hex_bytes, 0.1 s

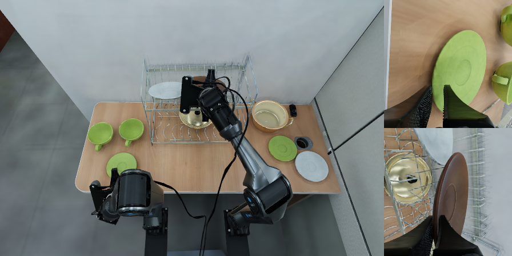R 57 619 502, -1 72 70, 10 -69 72, 8. L -274 910 287, -11 71 69, -15 -70 70, 16. Camera 936, 1 86 51, 100 -1 0

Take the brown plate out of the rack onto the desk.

8048057F77F88097FFFFF800800800800800800D95
